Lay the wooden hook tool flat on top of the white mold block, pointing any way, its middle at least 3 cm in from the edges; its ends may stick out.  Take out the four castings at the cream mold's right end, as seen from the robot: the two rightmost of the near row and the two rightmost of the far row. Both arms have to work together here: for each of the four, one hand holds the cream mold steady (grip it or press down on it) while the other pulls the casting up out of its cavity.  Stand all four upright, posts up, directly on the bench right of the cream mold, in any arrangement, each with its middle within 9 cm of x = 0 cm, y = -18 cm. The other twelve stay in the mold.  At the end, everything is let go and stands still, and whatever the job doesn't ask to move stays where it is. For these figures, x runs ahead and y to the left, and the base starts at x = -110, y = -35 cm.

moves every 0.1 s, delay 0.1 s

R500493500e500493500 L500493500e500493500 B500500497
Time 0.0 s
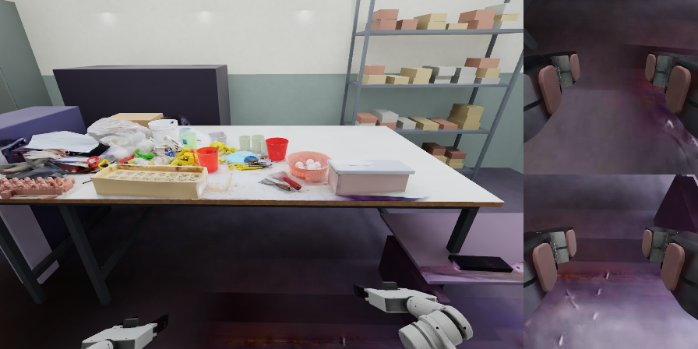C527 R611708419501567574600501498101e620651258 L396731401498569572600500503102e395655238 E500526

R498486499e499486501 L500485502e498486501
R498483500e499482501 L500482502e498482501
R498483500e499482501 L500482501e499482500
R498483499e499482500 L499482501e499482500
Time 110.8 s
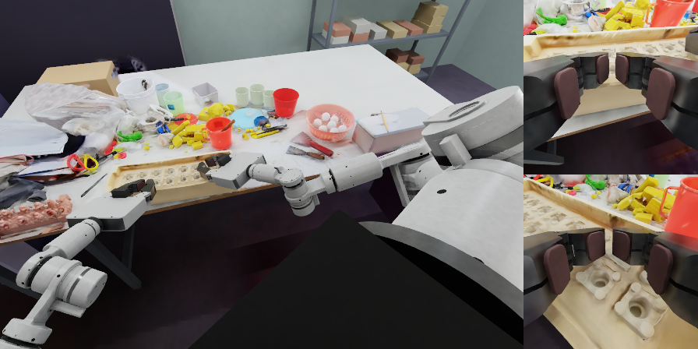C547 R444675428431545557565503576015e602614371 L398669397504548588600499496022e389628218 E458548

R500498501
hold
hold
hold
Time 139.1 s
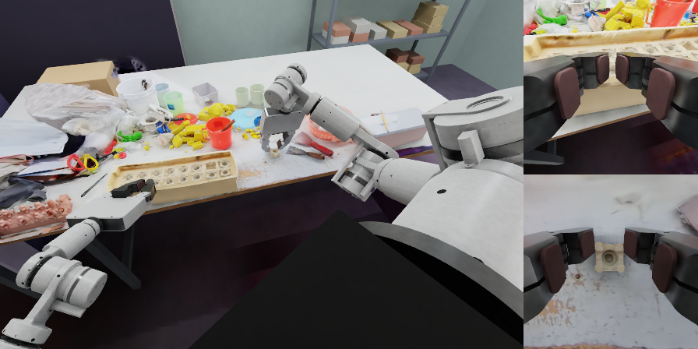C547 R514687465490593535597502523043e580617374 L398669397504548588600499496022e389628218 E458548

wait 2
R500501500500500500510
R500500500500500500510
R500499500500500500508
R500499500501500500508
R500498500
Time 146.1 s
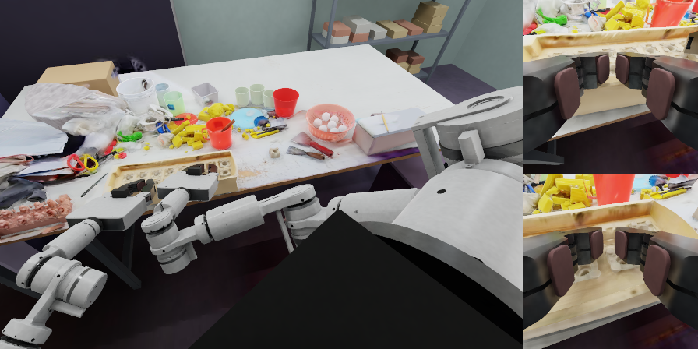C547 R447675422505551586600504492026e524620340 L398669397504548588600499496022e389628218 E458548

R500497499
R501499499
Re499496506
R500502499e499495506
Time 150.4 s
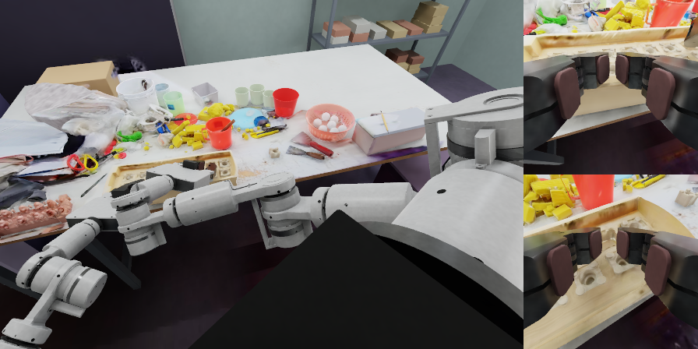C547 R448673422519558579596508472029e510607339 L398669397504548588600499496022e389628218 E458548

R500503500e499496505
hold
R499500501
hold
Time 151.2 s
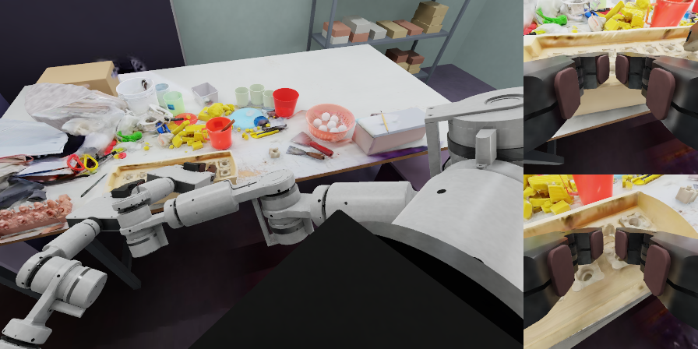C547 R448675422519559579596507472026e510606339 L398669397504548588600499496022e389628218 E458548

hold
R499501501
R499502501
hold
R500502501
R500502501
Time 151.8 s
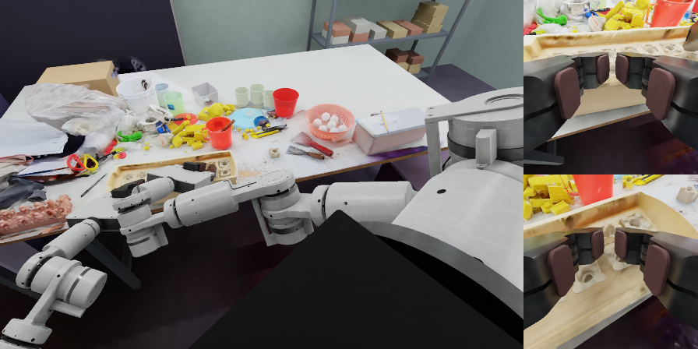C547 R448675422519559579596507472025e510606339 L398669397504548588600499496022e389628218 E458548

hold
R499502500
hold
Re499497504
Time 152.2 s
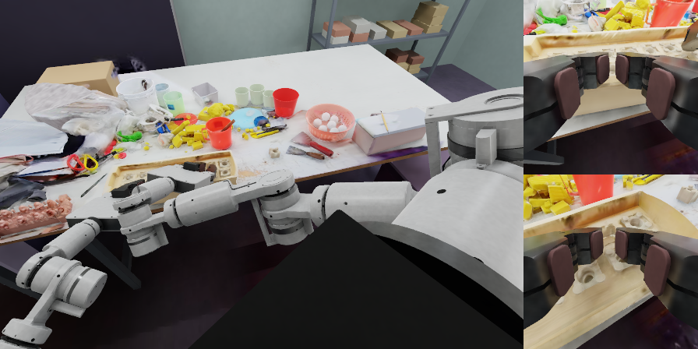C547 R448675422519559579596507472026e510606339 L398669397504548588600499496022e389628218 E458548

Re500497504
hold
hold
hold
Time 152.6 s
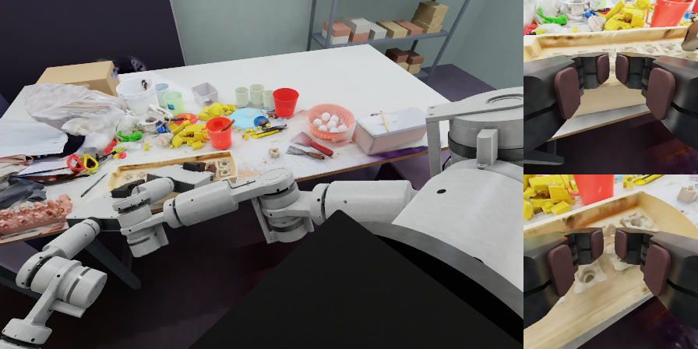C547 R448675422519559579596508472026e509605340 L398669397504548588600499496022e389628218 E458548

hold
hold
hold
hold
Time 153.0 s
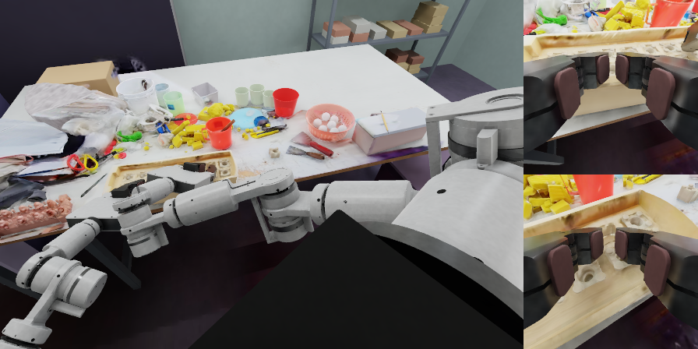C547 R448676422519559579596507472026e509605340 L398669397504548588600499496022e389628218 E458548

hold
hold
hold
hold
R500501500
R500502499
R500502499
hold
hold
hold
hold
hold
hold
R501501500500500500495
R501501500500500500495
hold
hold
hold
hold
hold
hold
hold
hold
hold
R500501501
hold
R500501501
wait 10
R500501500500500500494
R500501501500500500494
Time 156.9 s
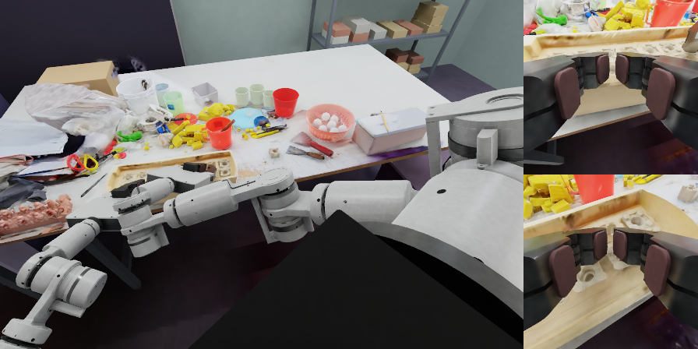C547 R448676422519559579596508472016e509605340 L398669397504548588600499496022e389628218 E458548

hold
hold
R500501501
hold
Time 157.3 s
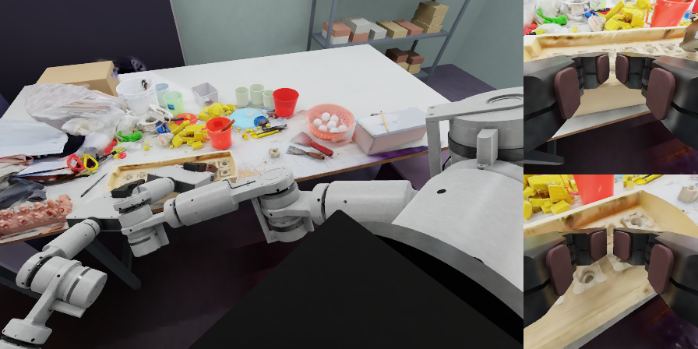C547 R448676423519559579596508472015e509605340 L398669397504548588600499496022e389628218 E458548

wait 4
R500500500
R500499500
R500498501
hold
hold
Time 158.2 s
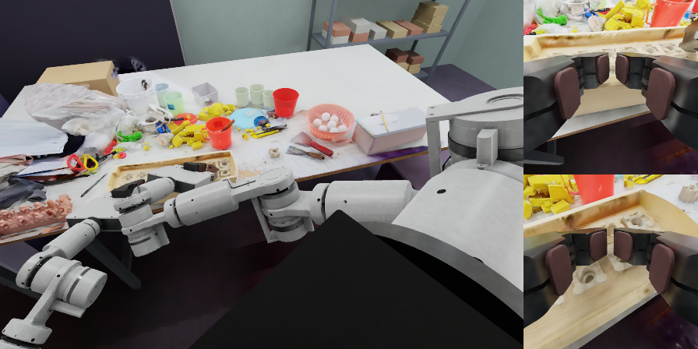C547 R448676423519559579596508472014e510605340 L398669397504548588600499496022e389628218 E458548

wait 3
R500499500
R500498500
R501498501
R501498501
hold
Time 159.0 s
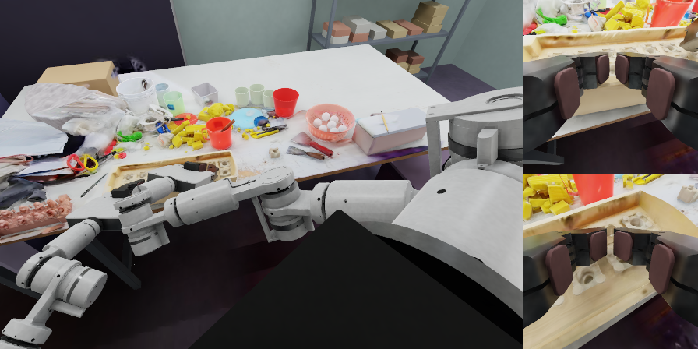C547 R448675423519559579596508472014e510605340 L398669397504548588600499496022e389628218 E458548

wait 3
R499499500
R499498500
R499498500
R500497501
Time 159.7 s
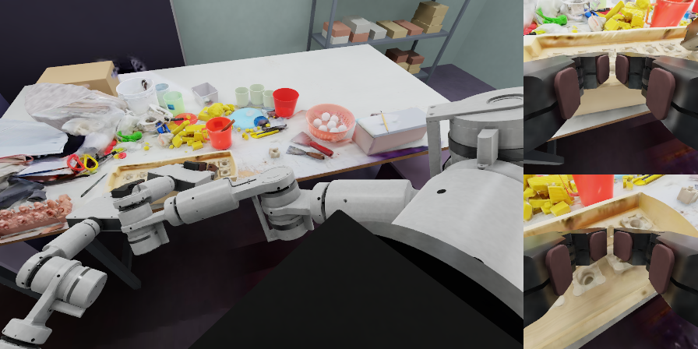C547 R448675423519559579596507471014e510605341 L398669397504548588600499496022e389628218 E458548

R500497501
R499497500
hold
hold
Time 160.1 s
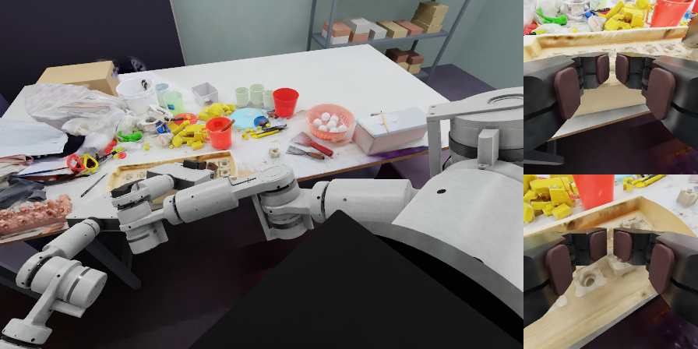C547 R448673423519559579596508472014e510605341 L398669397504548588600499496022e389628218 E458548

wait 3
R500499500
R500498500
R500498499
R500498499
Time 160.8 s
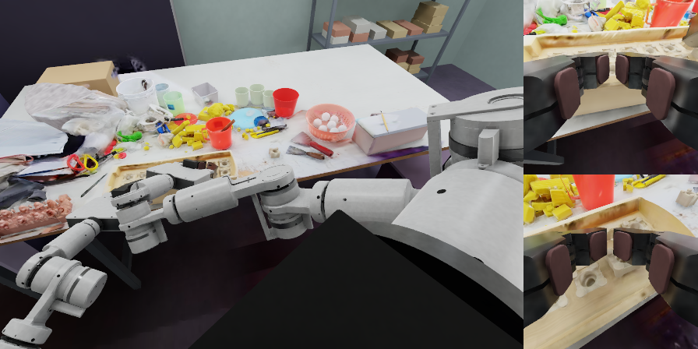C547 R448673423519559579596508472014e510604341 L398669397504548588600499496022e389628218 E458548

R500498500
hold
hold
hold
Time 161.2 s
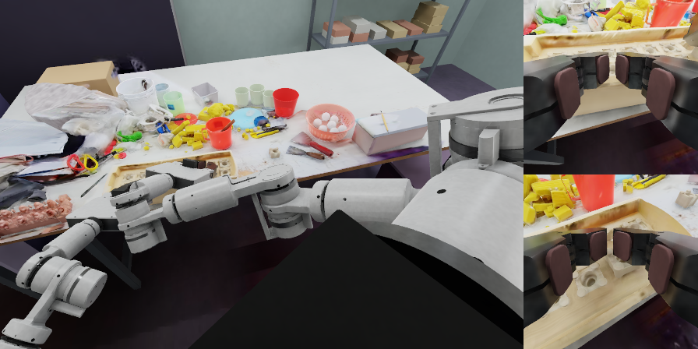C547 R448672423519559579596508472014e510604341 L398669397504548588600499496022e389628218 E458548

hold
R500499500
R500498500
R500498500
R500498501
R500498501
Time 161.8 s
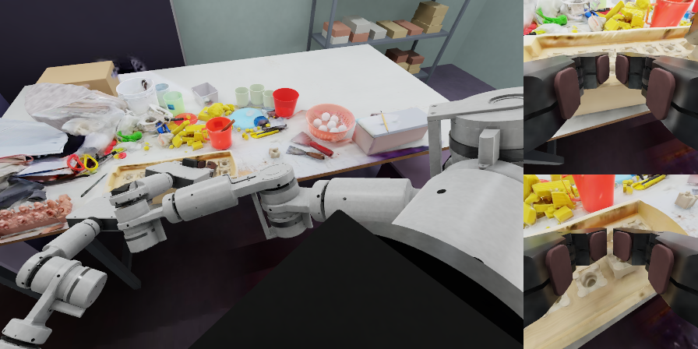C547 R448671423519559579596508472014e510604342 L398669397504548588600499496022e389628218 E458548

R500498500
hold
hold
hold
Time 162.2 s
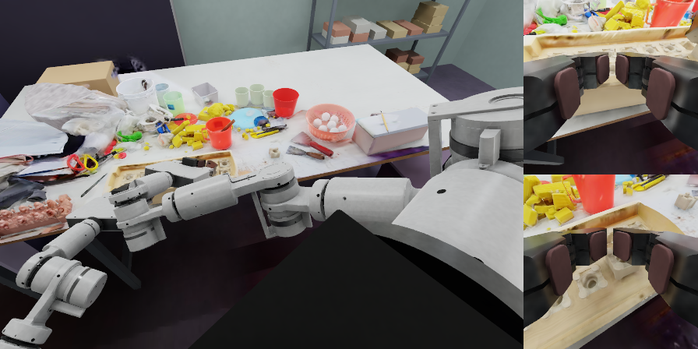C547 R448671423519559579596508472014e510604342 L398669397504548588600499496022e389628218 E458548

hold
R500499500
R500498500
R500497500
R500497500
R500497500
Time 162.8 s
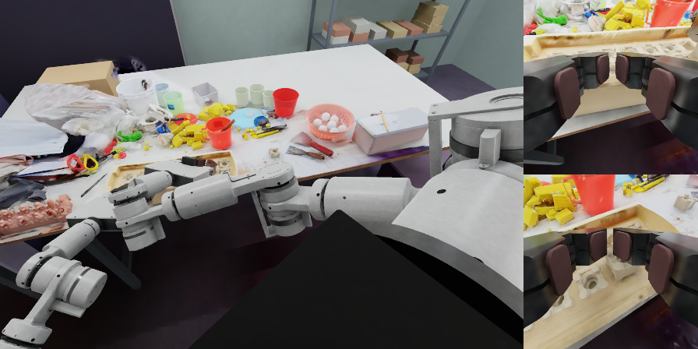C547 R448669423519559579596508472014e510603342 L398669397504548588600499496022e389628218 E458548

R500497500
hold
hold
hold
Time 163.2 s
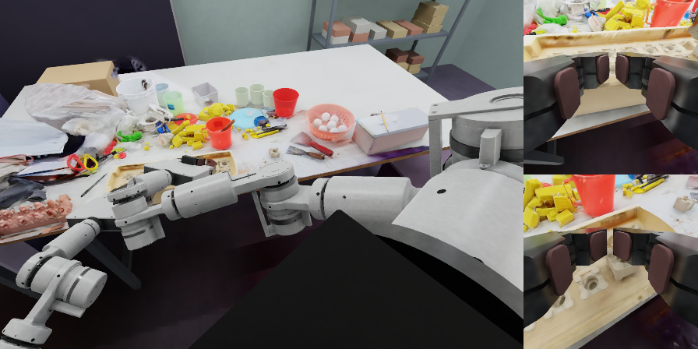C547 R448669423519559579596508472014e510603343 L398669397504548588600499496022e389628218 E458548

hold
R500497500
R500494500
R499490500
R499488500
R500487500
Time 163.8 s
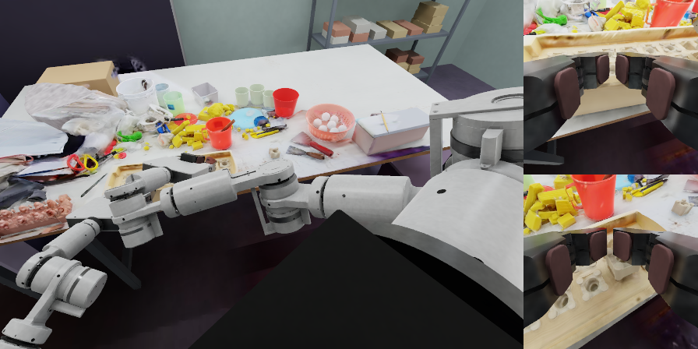C547 R448664423519559579596508472014e509602344 L398669397504548588600499496022e389628218 E458548

R500487501
R500487501
R503488502
R505489504500499500500
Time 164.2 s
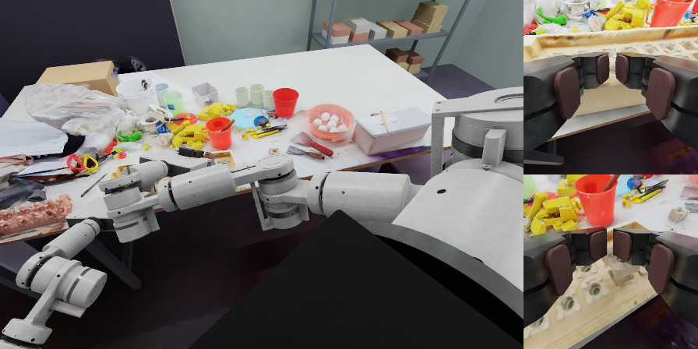C547 R448659423519559579596508472014e509600346 L398669397504548588600499496022e389628218 E458548

R505489504
R507493506500497500500
R510497508500495500500
R512498509500495500500e523517516
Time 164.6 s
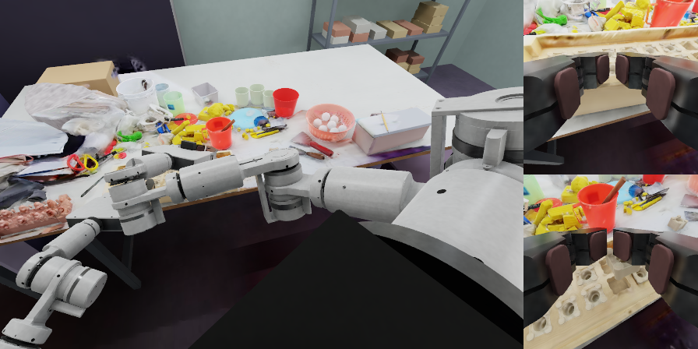C547 R450654426516558580597508475014e513601351 L398669397504548588600499496022e389628218 E458548

R512499509500495500500e523517512
R508502504
R508502505500498500500
R510501508500496500500
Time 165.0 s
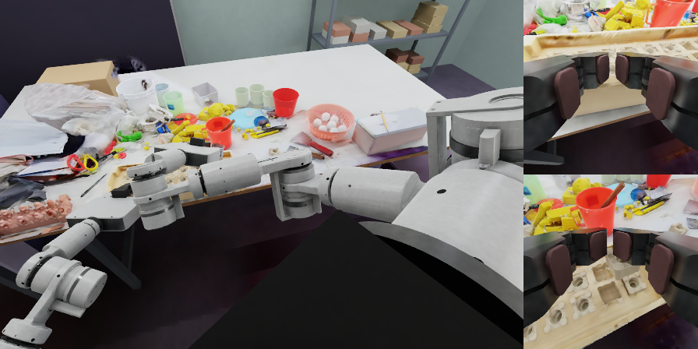C547 R455654429511558581598508481014e522606357 L398669397504548588600499496022e389628218 E458548

R512501509500496500500
R513501509500496500500e522514508
R508501505e514512502
R509503505499498500500
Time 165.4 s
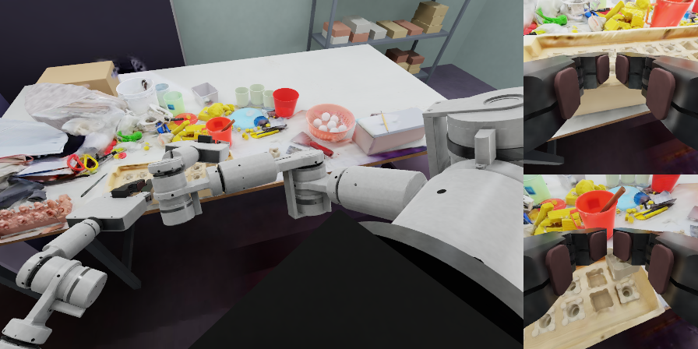C547 R460654432506558581599507487014e531610362 L398669397504548588600499496022e389628218 E458548

R511501508500496500500
R512501509500496501500
R512501508500496500500
R508501506e514508502
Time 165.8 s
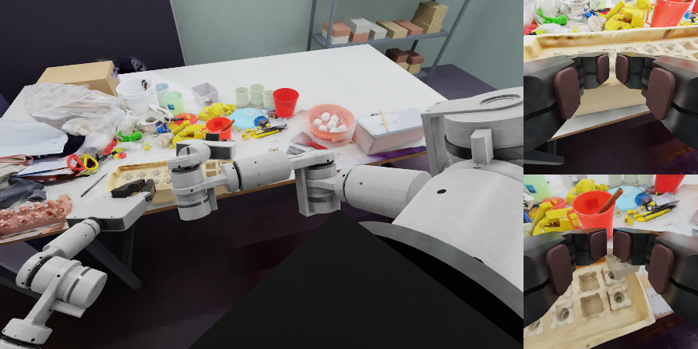C547 R464654435501558581599508494014e539613365 L398669397504548588600499496022e389628218 E458548

R508501506500498500500e514509501
R510502506499496500500
R513501509500496500500
R513501509500496500500
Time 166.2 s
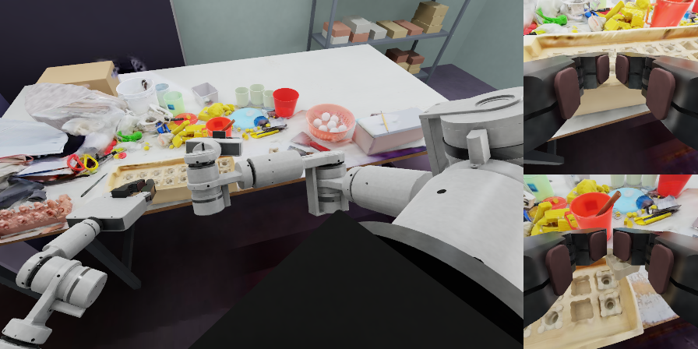C547 R467653438497558581600508499014e547615367 L398669397504548588600499496022e389628218 E458548

R509501506
R509501506500498500500
R510501507500496500500
R512501509500496500500
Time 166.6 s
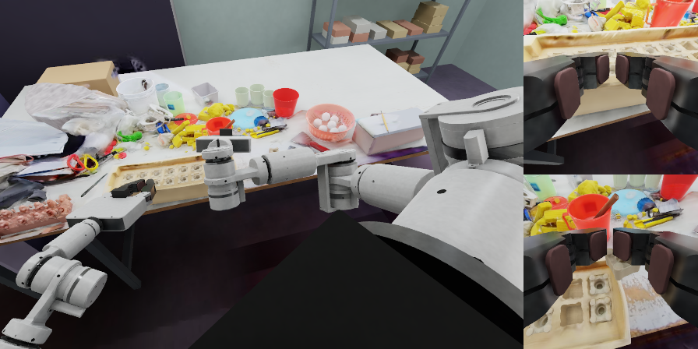C547 R470654440493558581600508503014e554616370 L398669397504548588600499496022e389628218 E458548

R513501509500496500500
R509501505e517507499
R509500506500498500500e516508497
R510502507500496500500
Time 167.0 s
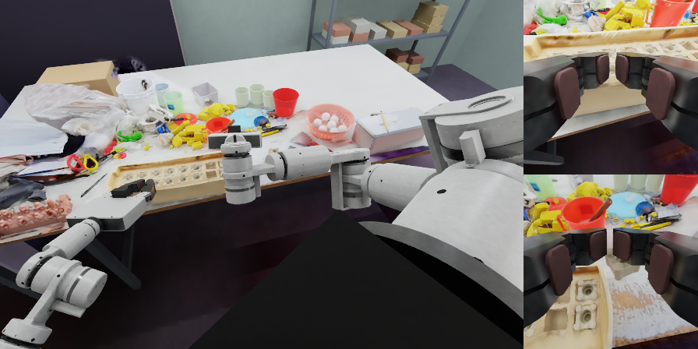C547 R475653443489558580599508509014e564617371 L398669397504548588600499496022e389628218 E458548

R513501509500496500500
R513501509500496500500
R509500506
R509501506500498500500e516507495
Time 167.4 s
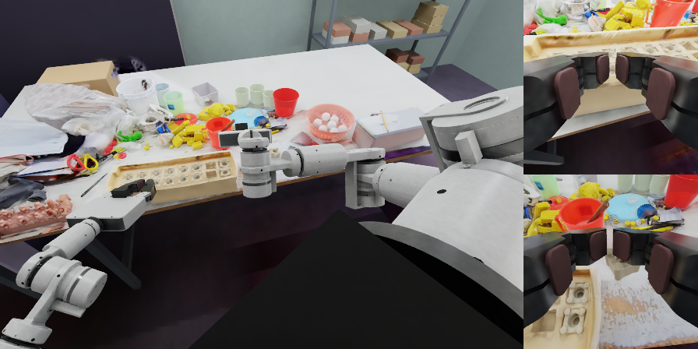C547 R480653447484558580599507514014e575618372 L398669397504548588600499496022e389628218 E458548

R510501507500496500500e522508494
R513503507500496500500
R513502508500496500500
R509501506
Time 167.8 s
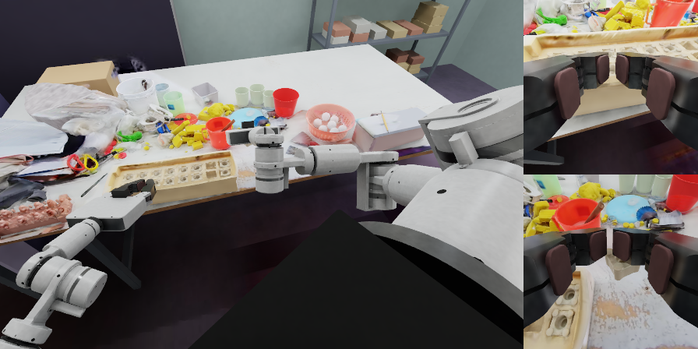C547 R484653450478558579597508521014e584619371 L398669397504548588600499496022e389628218 E458548

R509502506500498500500e517505494
R510503507500495500500e525505491
R513505508499495500500
R514505509500495500500
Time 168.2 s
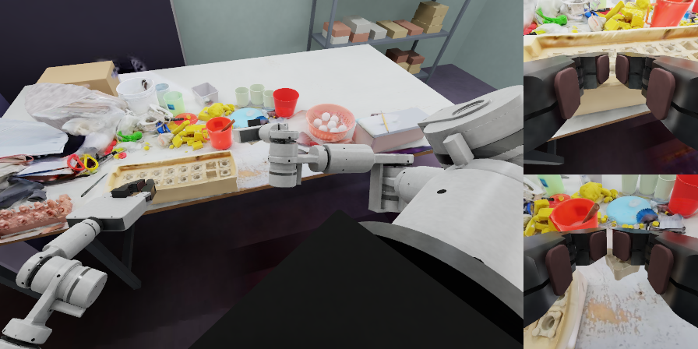C547 R487654452474558577596508526014e592619369 L398669397504548588600499496022e389628218 E458548

R509503506
R509507505500499500500e511505492
R507510505500498500500e514507489
R510513505499498500500
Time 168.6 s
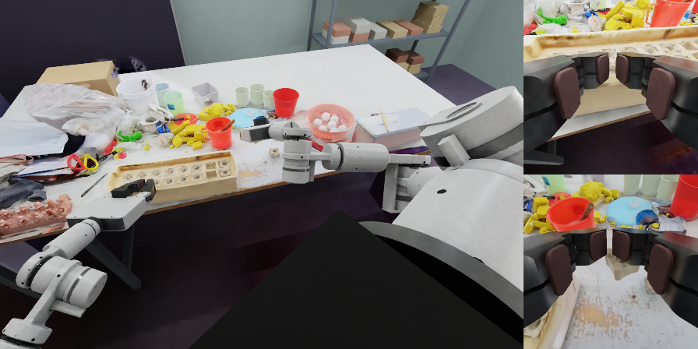C547 R490657455470558576595508531014e602619367 L398669397504548588600499496022e389628218 E458548

R508509504499498500500
R506510504
R504513503e503509490
R504515502e502511488
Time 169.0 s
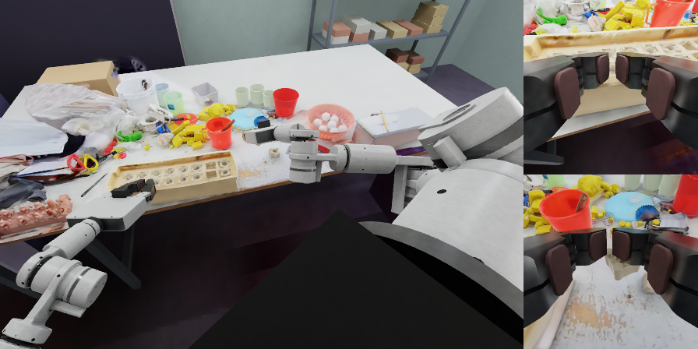C547 R493660457469558575594508533014e606619365 L398669397504548588600499496022e389628218 E458548

R502512500
R502511500
R501513500
R501514500
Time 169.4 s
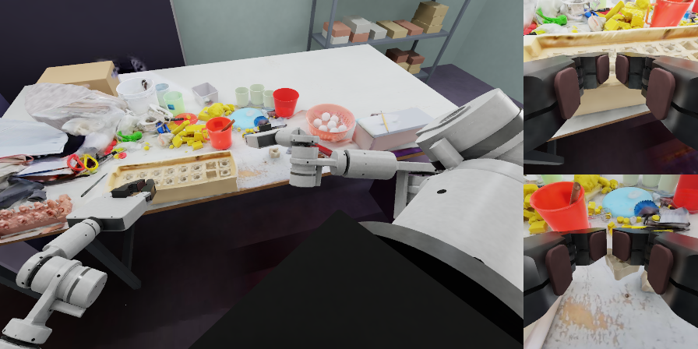C547 R494665457469558575594508533014e607621362 L398669397504548588600499496022e389628218 E458548

R500511500e498509491
R500510500e498510490
R500510499
R501509499
